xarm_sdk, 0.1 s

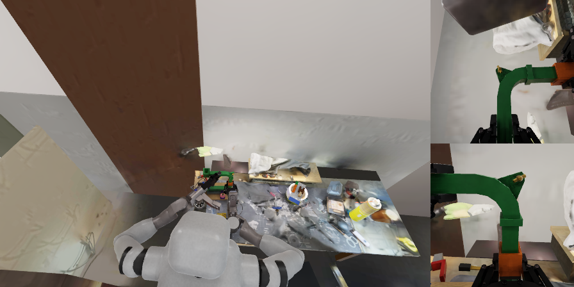R 503 -109 121, 100 10 0, 10 -100 0, 29. L 491 -36 229, 77 -64 0, 0 0 -100, 20. Camera -102 -39 1193, 65 4 -76, 8 -100 2
right.set_servo_cartesian([503.0, -109.3, 120.7, -123.4, -89.8, -51.1])
right.set_gripper_position(352)
left.set_servo_cartesian([490.6, -35.8, 228.6, -90.2, 0.1, -129.9])
left.set_gripper_position(241)

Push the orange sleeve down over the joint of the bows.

right.set_servo_cartesian([502.7, -110.0, 115.9, -204.4, -89.7, 30.0])
right.set_gripper_position(320)
left.set_servo_cartesian([490.5, -35.8, 228.5, -90.2, 0.0, -129.9])
left.set_gripper_position(83)
